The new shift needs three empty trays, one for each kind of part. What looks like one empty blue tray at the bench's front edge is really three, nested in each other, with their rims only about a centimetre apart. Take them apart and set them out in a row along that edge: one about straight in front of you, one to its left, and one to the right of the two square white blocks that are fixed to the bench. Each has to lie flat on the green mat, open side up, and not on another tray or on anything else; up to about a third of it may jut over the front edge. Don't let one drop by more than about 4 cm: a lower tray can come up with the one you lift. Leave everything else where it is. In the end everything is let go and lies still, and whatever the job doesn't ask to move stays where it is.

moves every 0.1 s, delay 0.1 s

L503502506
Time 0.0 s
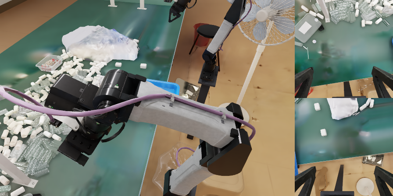C546 R537615525459590515535501594090 L457611319453586521537498593090

L507504512501499499500
L516509528503498498494
L524510540504496499494
L532512553506494499491
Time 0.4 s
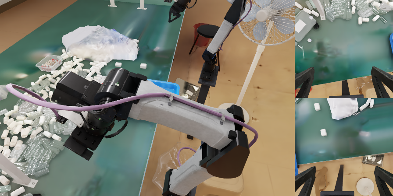C546 R537615525459590515535501594090 L460615326457587522540497592086

L535513559507490499494
L534515561508486498491
L531516561508484498494
L529517561508482498491
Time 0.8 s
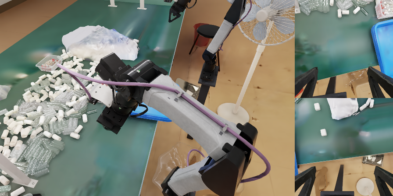C546 R537615525459590515535501594090 L475620348461588528543491590075

L527519563508482497493
L527521565508482497490
L527520565509482498494
L526516564509483498492
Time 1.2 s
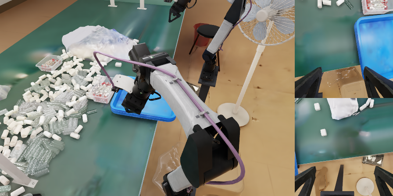C546 R537615525459590515535501594090 L488628370464589529536485592063

L525511563510484499495
L519504555511486500494
L515502547510488500500
L508499531508490501500
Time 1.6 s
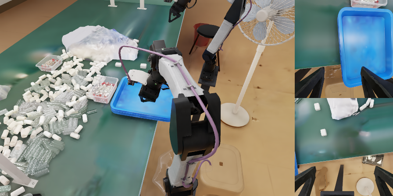C546 R537615525459590515535501594090 L499635389465589530527479594055

L503497523506492501500
L500495512504494502500
L497494507502496502500
L496494503501497502500
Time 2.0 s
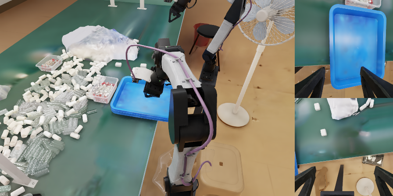C546 R537615525459590515535501594090 L501636396464588532522474594054

L496495502501498503500
L496496501500498503500
L496496501500498503500
L498497501
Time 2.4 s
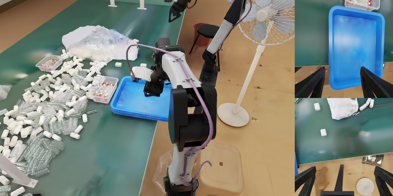C546 R537615525459590515535501594090 L501635396463587533520473594054

L499498500
hold
hold
hold
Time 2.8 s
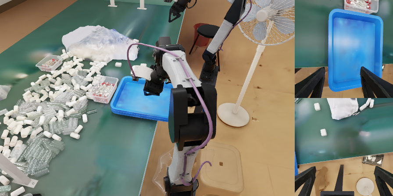C546 R537615525459590515535501594090 L500635397461586533520473594054

hold
hold
hold
hold
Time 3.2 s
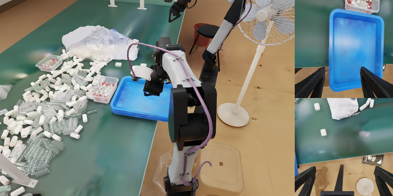C546 R537615525459590515535501594090 L500635396461586532520474594054

L498506500
L496512499501500499500
L489530498503501499500
L485546496504501498500
L479553496507501498500
L478548503512502498500
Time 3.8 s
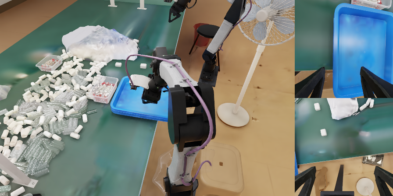C546 R537615525459590515535501594090 L498647393462588528518477596054

L480540509515503499500
L482534513516504499500
L486524516515504500500
L489519516513504500500
